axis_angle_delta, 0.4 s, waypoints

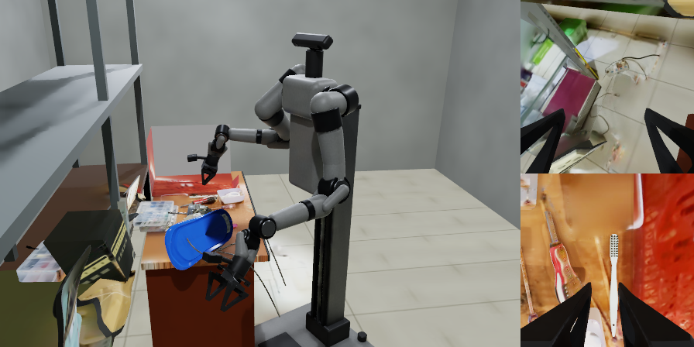R 205 -538 83, 32 -16 -93, -46 -89 -1, 30. L 583 293 79, 73 15 -67, 0 -98 -22, 89. Base. Camera 1060 1241 836, -51 -79 -34, -84 55 0

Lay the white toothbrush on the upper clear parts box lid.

right position: -0.8 -0.6 -0.5; rotation: -0.32 0.90 0.28 1.4; gripper: 2.9
left position: 0.0 0.0 0.0; rotation: -0.99 -0.05 0.14 0.1
base: 0.0 0.0 0.0
